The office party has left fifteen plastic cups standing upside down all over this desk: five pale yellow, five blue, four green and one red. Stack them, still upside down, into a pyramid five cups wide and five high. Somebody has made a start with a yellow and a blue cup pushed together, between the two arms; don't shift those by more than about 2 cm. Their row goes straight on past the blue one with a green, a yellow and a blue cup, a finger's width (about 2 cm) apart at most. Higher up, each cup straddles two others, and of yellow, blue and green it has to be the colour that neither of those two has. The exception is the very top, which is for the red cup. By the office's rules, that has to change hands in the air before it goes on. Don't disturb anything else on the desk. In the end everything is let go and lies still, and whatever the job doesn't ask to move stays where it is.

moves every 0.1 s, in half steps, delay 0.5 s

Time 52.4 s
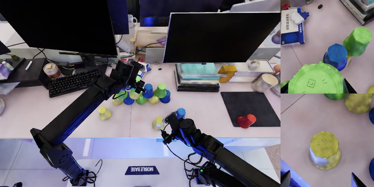C559 R533678306458572556579499561071 L496641352540570559582500443054

L498496499
L498496499
L500496500
L501496498
R496506507500500500517 L506496508
R492512512500500500517 L513498519
R484526524500500500509 L523510533
R476534534 L529520541
R473538538 L524530535
R471532537 L517532524
R476526530 L510528514
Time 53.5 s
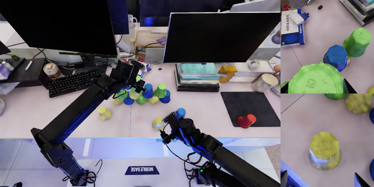C559 R533679307458572556579499561082 L496641353540570559582500443054

R479520525 L506526508
R484512516 L503518505
R489506509 L501510504
R494502504
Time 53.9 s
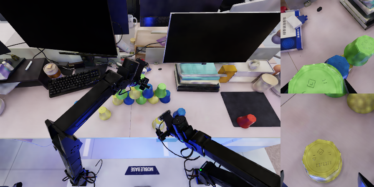C559 R528688313460573555580499560087 L501647359540571558582500443054

R497498503
L502494501
L500496500
L500496500
